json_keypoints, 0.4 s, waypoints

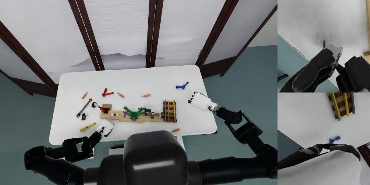R 391 -347 220, 35 -2 -94, 49 86 17, 0, tips -17 148 181, -14 172 188, -25 143 149, -46 148 144, -68 151 138. L 294 186 34, -14 -25 -96, 86 -51 1, 10, tips 45 123 189, 46 176 195, 49 130 149, 69 135 140, 89 138 130. Camera -7 12 1143, 47 -3 -88, -7 -100 0
{"right": {"points": [349.1, -345.4, 332.6, 386.2, -355.9, 218.5, 396.0, -338.8, 221.9], "thumb": [-17.5, 147.9, 181.1], "index": [-13.8, 171.8, 187.7], "middle": [-25.0, 142.7, 149.3], "ring": [-46.4, 147.6, 143.6], "little": [-67.7, 150.8, 138.2]}, "left": {"points": [311.2, 216.5, 148.5, 307.3, 178.6, 33.7, 281.2, 193.9, 33.5], "thumb": [44.7, 123.4, 188.6], "index": [45.7, 176.4, 194.5], "middle": [49.4, 130.4, 148.5], "ring": [69.4, 134.5, 140.3], "little": [89.4, 138.0, 129.5]}}

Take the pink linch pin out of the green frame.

{"right": {"points": [349.2, -345.4, 332.5, 386.1, -355.8, 218.4, 395.9, -338.7, 221.7], "thumb": [-17.5, 147.2, 181.5], "index": [-13.8, 171.2, 187.6]}, "left": {"points": [306.6, 213.3, 134.2, 299.2, 180.8, 18.5, 282.1, 191.1, 18.4], "thumb": [44.6, 123.2, 188.6]}}
